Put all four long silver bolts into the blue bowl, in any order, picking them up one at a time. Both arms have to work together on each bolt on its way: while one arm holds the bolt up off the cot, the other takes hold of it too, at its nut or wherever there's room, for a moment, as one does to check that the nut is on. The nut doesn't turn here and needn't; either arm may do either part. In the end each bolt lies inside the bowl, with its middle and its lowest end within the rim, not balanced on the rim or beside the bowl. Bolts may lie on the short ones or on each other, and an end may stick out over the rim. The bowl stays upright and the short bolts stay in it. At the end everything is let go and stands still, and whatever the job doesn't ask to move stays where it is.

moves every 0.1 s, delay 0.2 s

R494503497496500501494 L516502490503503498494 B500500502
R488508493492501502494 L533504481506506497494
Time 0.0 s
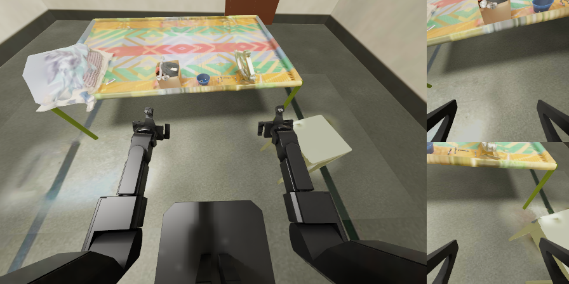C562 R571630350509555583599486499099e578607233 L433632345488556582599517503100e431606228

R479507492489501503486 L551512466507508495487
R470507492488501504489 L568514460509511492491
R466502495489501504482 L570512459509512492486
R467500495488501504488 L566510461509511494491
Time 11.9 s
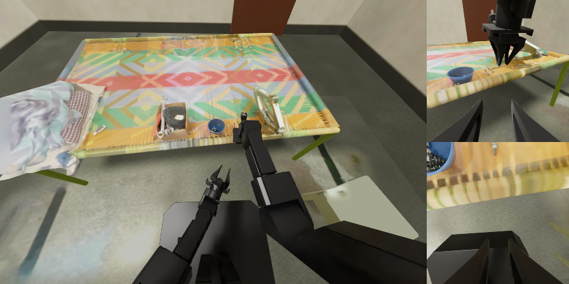C561 R537649332501598521600500499022e561608247 L517647298541500591591500459035e456609200

B521505500
B521505500
B520505500
B520505500
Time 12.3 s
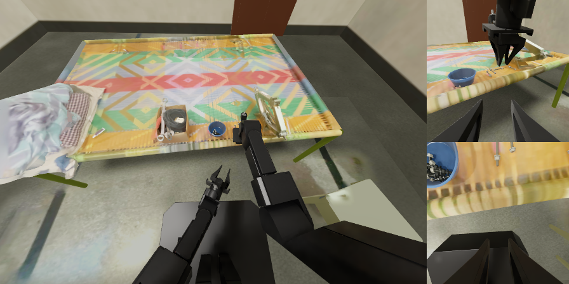C561 R536647335501598521600500499022e560606250 L517645301541500591591500459035e456607203

B520505500
B520505500
B520505500
B520505500
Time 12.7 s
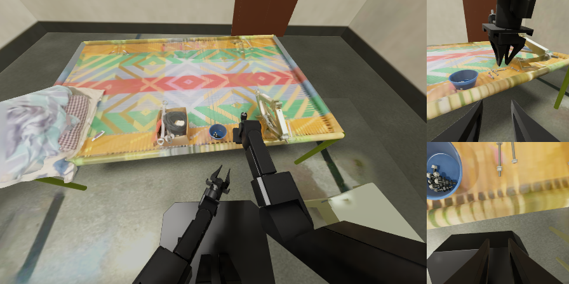C561 R534650332501598521600500498022e557609247 L515648298542500591591500458035e453610201

B520505500
B520505500
B520505500
B520505500
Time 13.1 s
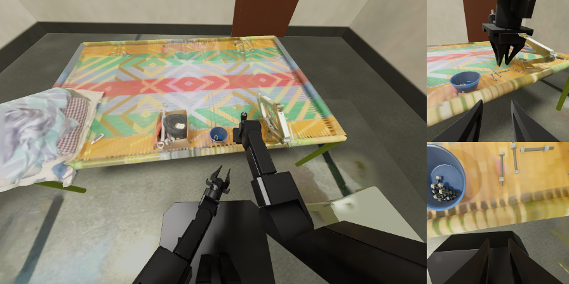C561 R540650329501598521600500499022e564609244 L521648294541500591591500459035e459609197

B520505500
B520505500
B520505500
B521505500
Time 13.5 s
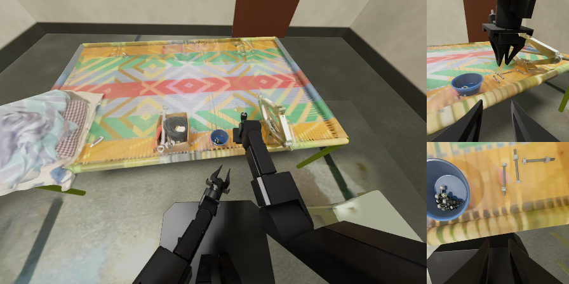C561 R535649336501598521600500499022e559608250 L516647301541500591591500459035e455609204

B521505500
B521505500
B520505500
B520505500
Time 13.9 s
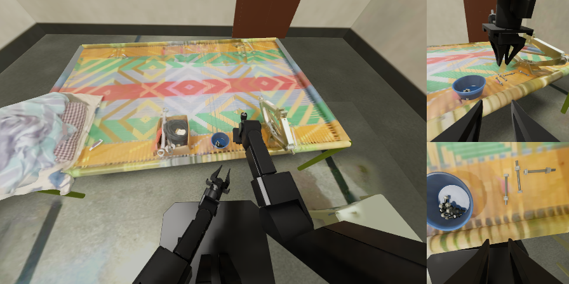C561 R539649338501598521600500498022e562608252 L519647303542500591591500458035e457609206

B520505500
B520505500
B520505500
B520505500
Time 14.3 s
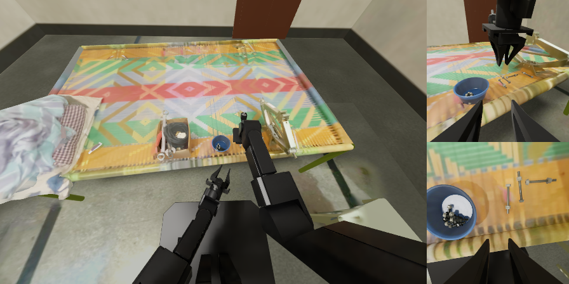C561 R535650331501598521600500498022e559609245 L515647296542500591591500458035e454609199

B520505500
B520506500
B520506500
B520505500
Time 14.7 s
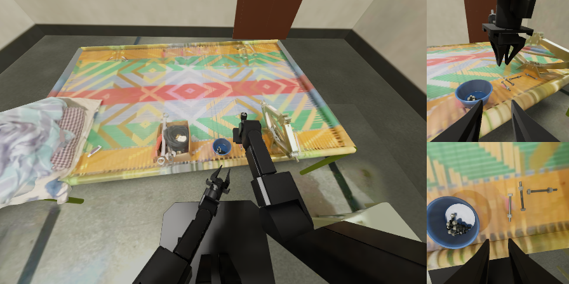C561 R537652335501598521600500498022e560611250 L517650301542500591591500458035e455612204

B520505500
B520505500
B521505500
B521505500
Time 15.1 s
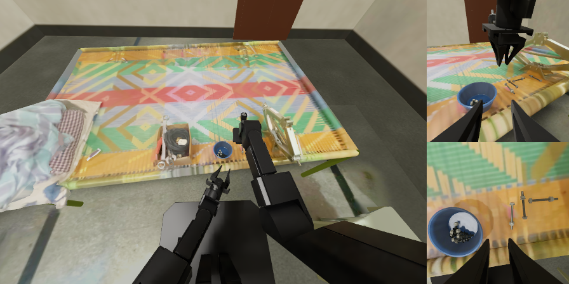C560 R537646334501598521600500497022e559605248 L516644300543500590590500457035e454606203

B521505500
B516504500
B510503500
B506502500
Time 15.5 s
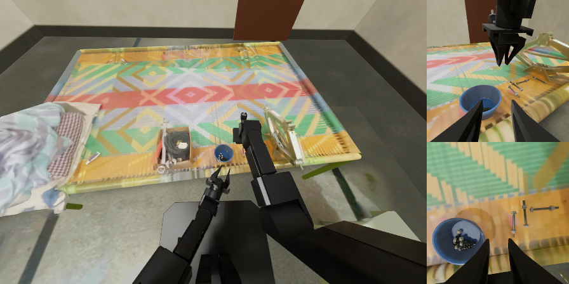C561 R540645336501598521600500499022e563605250 L520643302542500591591500458035e459605204

hold
hold
hold
hold
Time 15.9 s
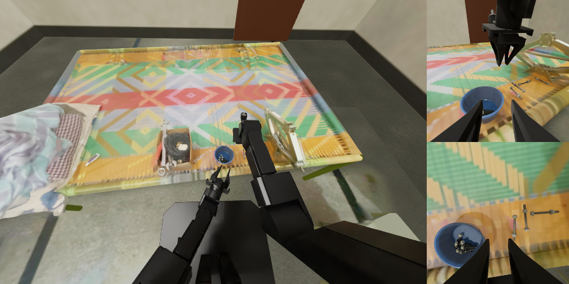C562 R539650335501598521600500499022e563609249 L519648300542500591591500458035e458610203

R509512495498500501500 L508503492
R509512495e508500498 L508503492e500500501
R520521489494501499500 L515508484
R514516492496500499500e510499498 L511507487e497500503
R518528490494501499500 L516510495
R511522492495500500500e508499500 L515506497e501502513
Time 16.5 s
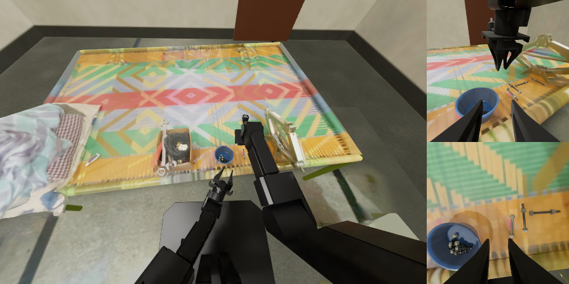C562 R542654334500598519600501499022e565609249 L522648298541499591591500459035e459610204

R518532488492501500500 L519507504
R514531493494501500500 L515502506
R513532494495501499500 L507502505
R507517500 L502500501
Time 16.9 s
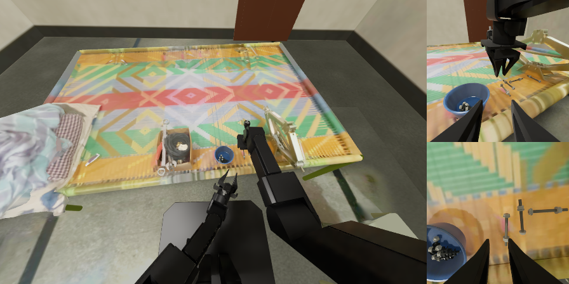C562 R546664331499599512600501499022e568609250 L528651297541501591591500459035e460610207

R504505500 Le496501506
R504499502 Le496501506
R504498503
R504498503 L496502502
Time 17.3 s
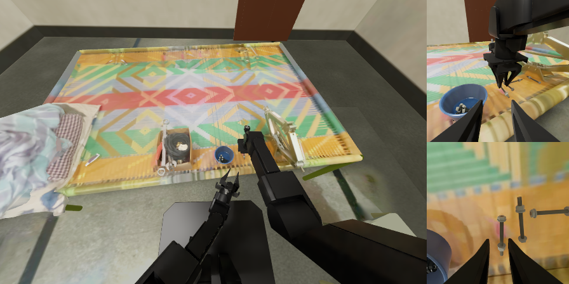C562 R548670330500600509600500499022e568608251 L530650297541500591591499459035e462611208

R504499503 L496503500
R503499502 L496502500
L497502501
L498500500
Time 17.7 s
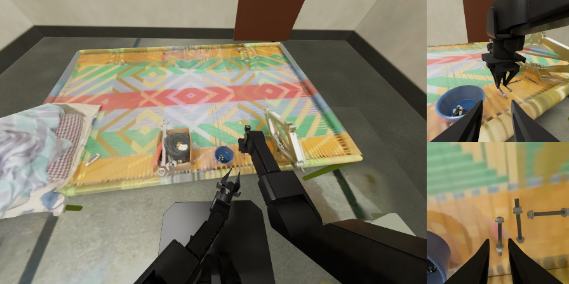C562 R549670330500600509600500498022e569608251 L530650298542500591591499458035e461611209

hold
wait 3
R500506501
R501512502
R501513500
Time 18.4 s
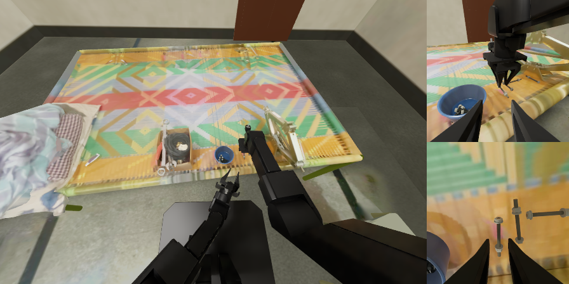C562 R549670331500600510600500498022e569608251 L530651298542500591591500458035e461611210

R500511499
R499507499
R498505500
R498502501
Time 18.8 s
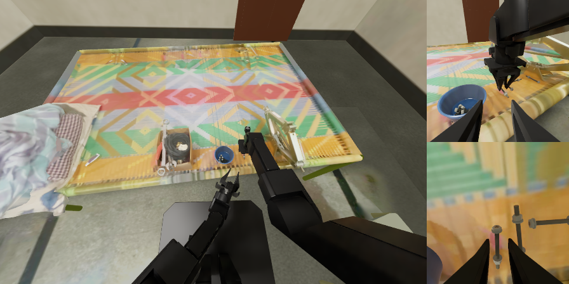C562 R550674331500600509600500498022e569608253 L530651298542500591591500458035e461611210

R498500500
R497499500
R497499500
R497499500
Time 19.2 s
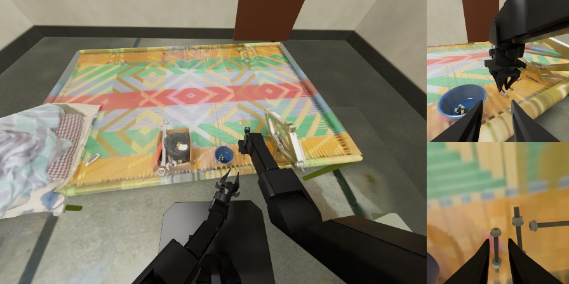C562 R550675331500600509600500498022e569607253 L530651298542500591591500458035e461611210

R497499500
R497499500
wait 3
R500500500500500500478
R500500500500500500478
R500500500500500500492
hold
hold
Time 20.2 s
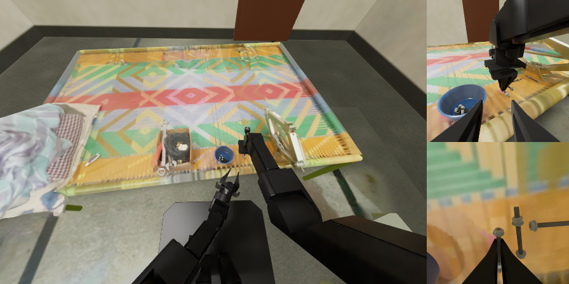C562 R550675331500600509600500498003e569608253 L530651298542500591591500458035e461611210

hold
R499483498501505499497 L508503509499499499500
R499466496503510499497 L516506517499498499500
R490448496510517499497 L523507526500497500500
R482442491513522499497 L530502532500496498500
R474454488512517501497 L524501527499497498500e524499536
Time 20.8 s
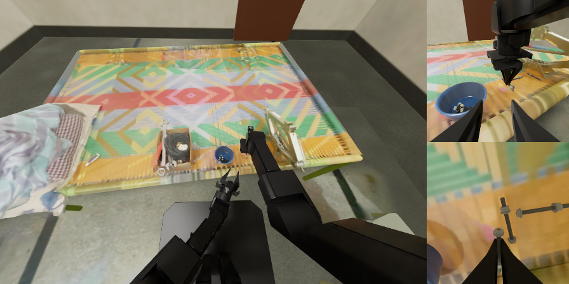C562 R552669329505600509599497486003e567608250 L531653300541501591591501459035e463611213

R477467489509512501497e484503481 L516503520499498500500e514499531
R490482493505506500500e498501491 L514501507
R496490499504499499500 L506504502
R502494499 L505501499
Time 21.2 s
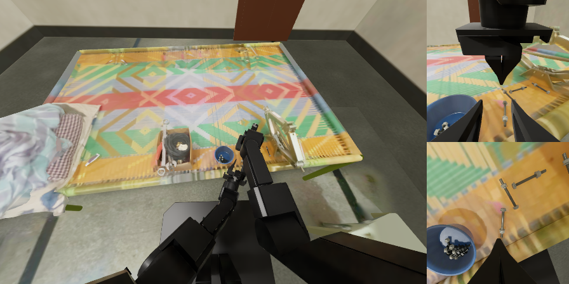C562 R544655324507598517593500462000e559611241 L537653310537500593593500463035e470611225

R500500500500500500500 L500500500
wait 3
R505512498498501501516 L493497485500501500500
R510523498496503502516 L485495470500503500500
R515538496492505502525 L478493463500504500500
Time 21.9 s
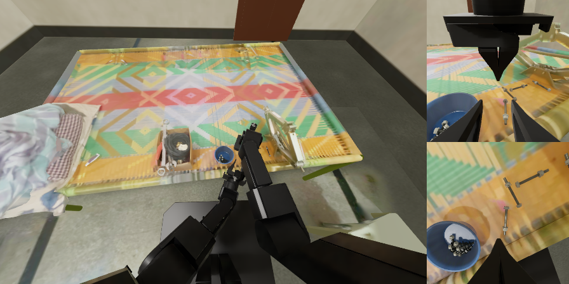C562 R543655324507598519593501462001e559611242 L537654310537500593593500463035e468611224

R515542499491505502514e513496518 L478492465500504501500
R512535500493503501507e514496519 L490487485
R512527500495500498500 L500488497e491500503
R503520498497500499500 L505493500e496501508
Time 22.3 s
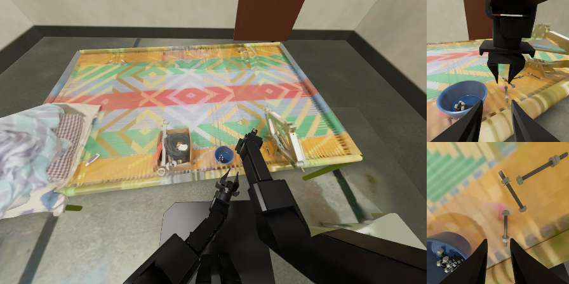C562 R546667324502599512590503457027e560610244 L529653298541502591591500459035e459611214

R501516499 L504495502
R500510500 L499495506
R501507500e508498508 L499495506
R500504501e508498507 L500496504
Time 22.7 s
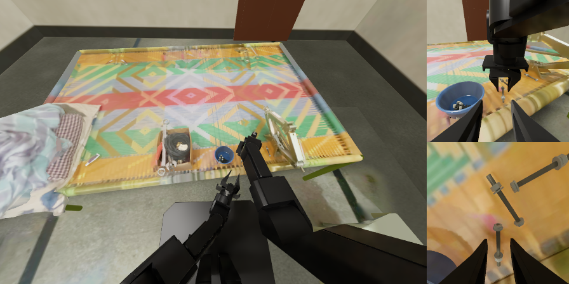C562 R548674324504599510590500457027e562610247 L530652296542501591591499458035e457611214

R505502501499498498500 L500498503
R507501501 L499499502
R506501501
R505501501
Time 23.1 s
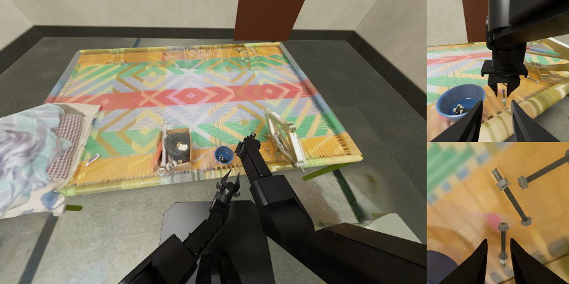C562 R547675324502600509590502457027e563609248 L530651297542500591591500458035e457611215

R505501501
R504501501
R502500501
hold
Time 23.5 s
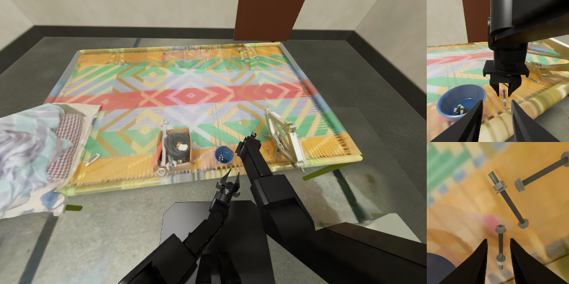C562 R548675324503600509590501456027e563609248 L530651298542500591591500458035e457611215

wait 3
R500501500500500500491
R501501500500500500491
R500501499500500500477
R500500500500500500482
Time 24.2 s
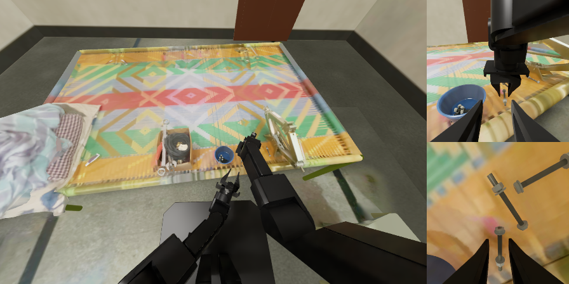C562 R548675325503600509590501457020e563609249 L530651298542500591591500458035e457611215

R500500500500500500495
hold
hold
hold
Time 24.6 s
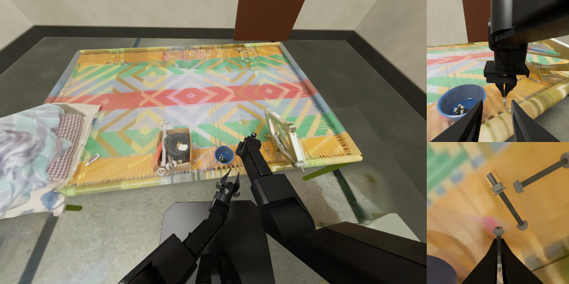C562 R548675325504600508590501457004e564609249 L530651298542500591591500458035e458612215

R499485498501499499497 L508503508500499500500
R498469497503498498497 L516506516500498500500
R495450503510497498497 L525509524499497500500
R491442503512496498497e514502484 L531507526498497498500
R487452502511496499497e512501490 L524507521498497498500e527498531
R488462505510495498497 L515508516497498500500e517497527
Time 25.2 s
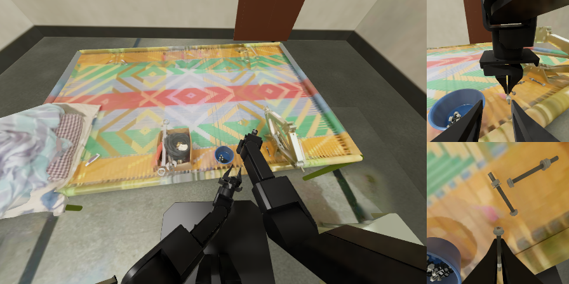C562 R548665323507599510591497459004e565609247 L534652305540499592592502460035e462612222

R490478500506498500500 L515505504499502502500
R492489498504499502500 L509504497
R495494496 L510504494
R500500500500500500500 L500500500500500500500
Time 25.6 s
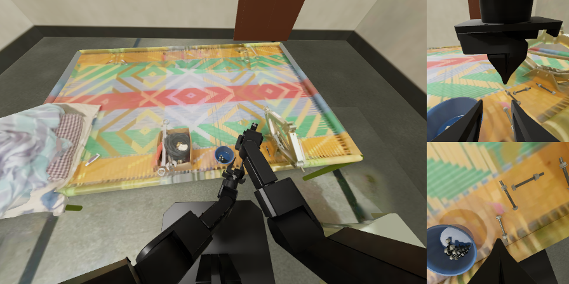C562 R545655325510598518593498462000e568609246 L536654312537499593593502463035e467611231

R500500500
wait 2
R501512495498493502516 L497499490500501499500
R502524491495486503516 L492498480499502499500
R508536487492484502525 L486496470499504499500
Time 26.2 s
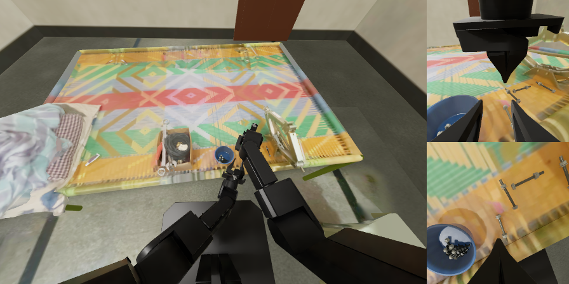C562 R544655325508598519594499465001e569609246 L536654312537499593593502463035e466611230

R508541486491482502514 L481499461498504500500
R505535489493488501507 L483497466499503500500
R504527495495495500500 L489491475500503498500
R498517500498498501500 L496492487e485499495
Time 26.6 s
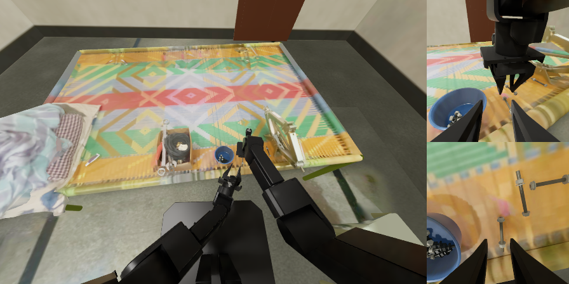C562 R546667322501599512599500488027e575608246 L531653303540500592592500460035e459612223

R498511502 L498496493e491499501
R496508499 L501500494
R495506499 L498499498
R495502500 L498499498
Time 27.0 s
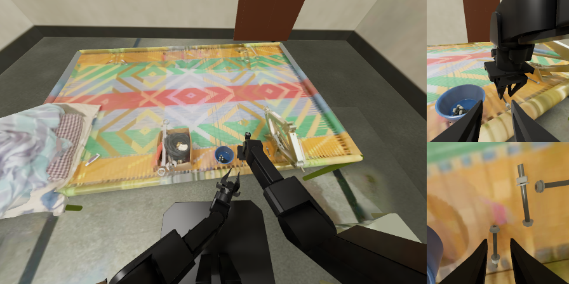C562 R548674322502599510600499492027e576608247 L530651298542500591591499458035e455612219

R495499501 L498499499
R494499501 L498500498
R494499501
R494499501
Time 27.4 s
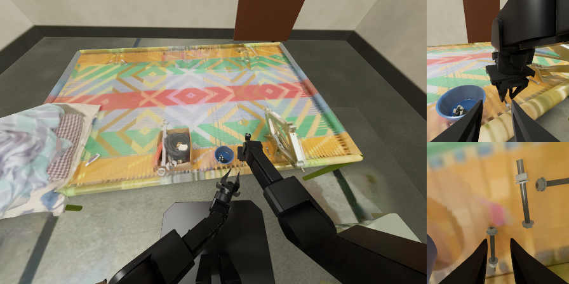C562 R548676321502600509600498492027e576608248 L530651298542500591591499458035e455612219

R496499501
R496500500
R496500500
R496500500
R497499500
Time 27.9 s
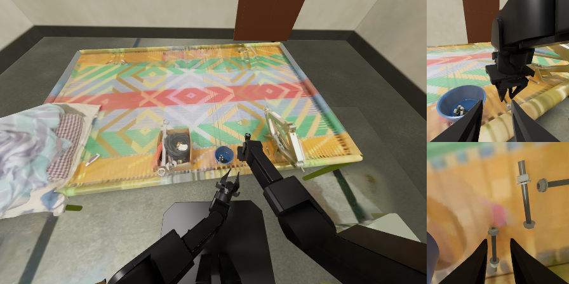C562 R548675322501600509600499492027e576608248 L530651298542499591591499458035e454612219

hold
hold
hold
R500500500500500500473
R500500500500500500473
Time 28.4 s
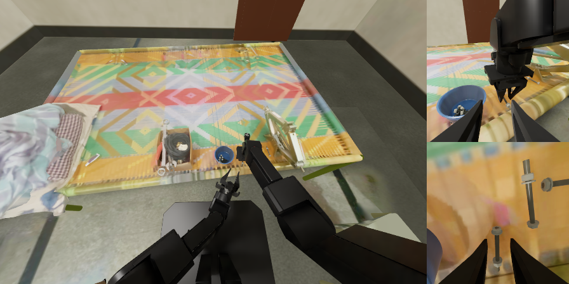C562 R547675322501600509600500492027e575608248 L530651298542499591591499458035e454612219

R500499500500500500487
hold
hold
hold
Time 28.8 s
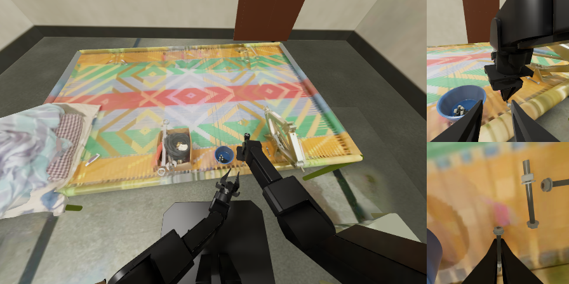C562 R547675322501600509600500492004e575608248 L530651298542499591591499458035e454612219

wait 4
R500496500
R500492499
R500492500
R501493503
R501493504
R501493503
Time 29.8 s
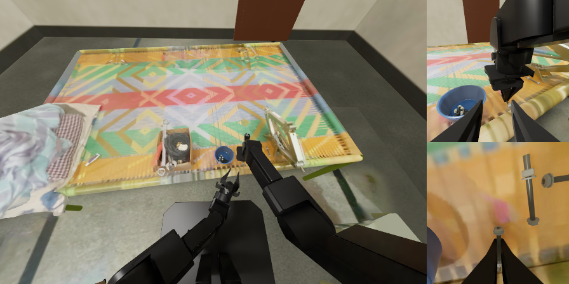C562 R547675321501600507600500491004e575608248 L530651298542499591591499458035e454612219

R501493503
R501493504
R501495502
R501498501
hold
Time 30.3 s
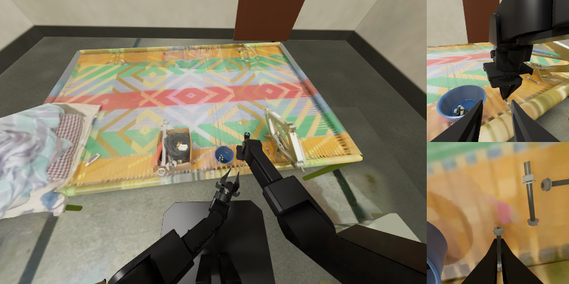C562 R546674322500600509600501491004e575608248 L530651298542499591591499458035e454612219

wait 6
R500491498500502500497 L506502506
R500482498501505500497 L511504512500499500500
R498472501505509500497 L518508519499498501500
R497467503507512499497 L525506526499496500500
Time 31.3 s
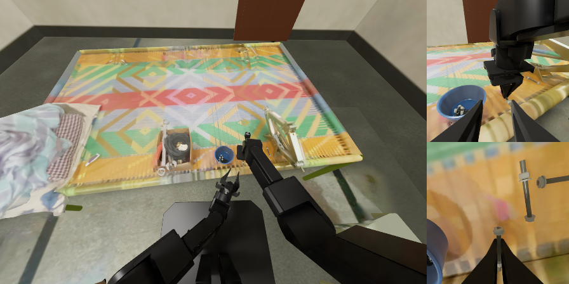C562 R546672321501600509599500489004e575608247 L530651298542500591591500458035e455612220

R493466504507513500497 L525502526500497499500
R486466506507513501497 L518504524499497499500
R485472508506511502497 L510506519499497500500
R487480509505508502497 L509505516e513497521
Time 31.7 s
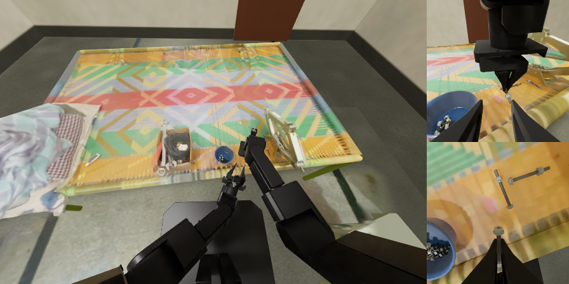C562 R548660321508598515596497471004e573609243 L537653306540499592592500460035e463612227

R493490507502504501497 L508502510e508498516
R495495505e501498506 L510498505
R497497504e503498505 L506499501
R496496505 L505500500
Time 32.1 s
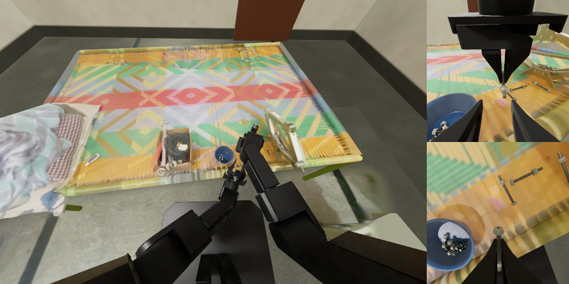C562 R545654322509598519593499462004e569610243 L538654311537500593593500463035e466611233

R500496506 L505500501
R500496507 L505499501
R500496506 L505498502
R501497504 L503497502
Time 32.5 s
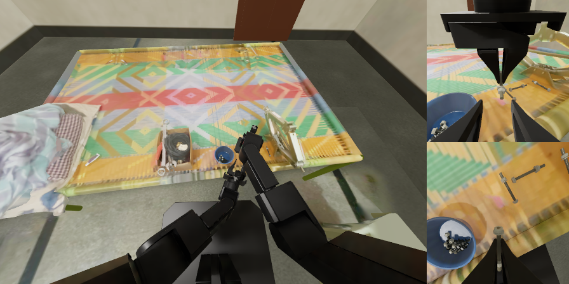C562 R544654322508598518593499462004e569610244 L538655310538500593593500462035e467611233

L501498502
hold
hold
hold
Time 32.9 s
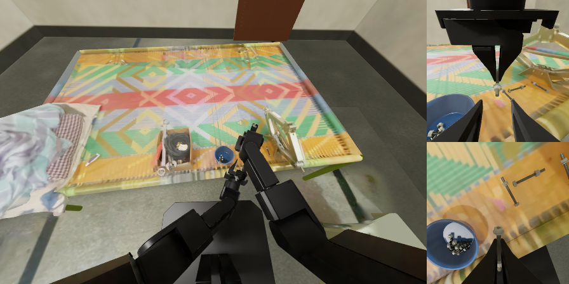C562 R544654323508598519593500462004e569610245 L539654311538500593593500462035e468611234

L504497509
L508495517
L509494519
L506496515
L501503506498499500485
L498505502498499501485
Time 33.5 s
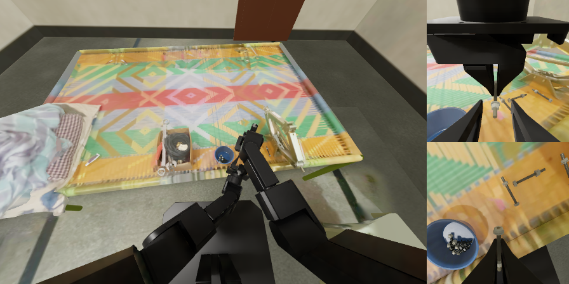C562 R544654323508598519593500462004e569610245 L542651317538498592592500462035e470610238

L498504501499499500473e498499506
L499501501499499500481e498499506
L501500500500502502491
L498500499501501500491
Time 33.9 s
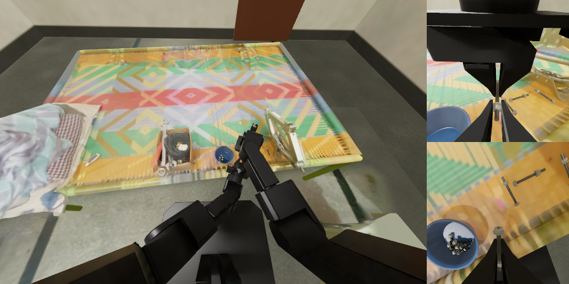C562 R544654323508598519593500462004e569610245 L542653318536500593593498464010e470610240

R498500500 L498500499501500500491
R498500500 L498501500
L498501500
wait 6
L499500500500500500526
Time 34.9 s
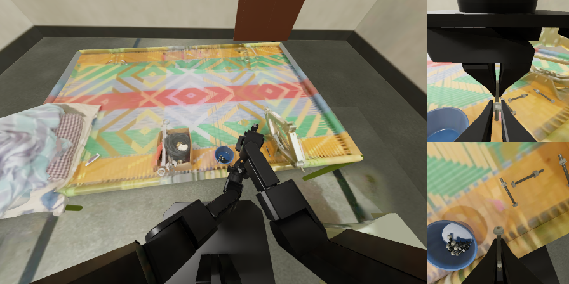C562 R545654323508598519593500462004e570609245 L542653318537500593593499463010e471610241

L499500500500500500526
L499500500499500500520
hold
hold
hold
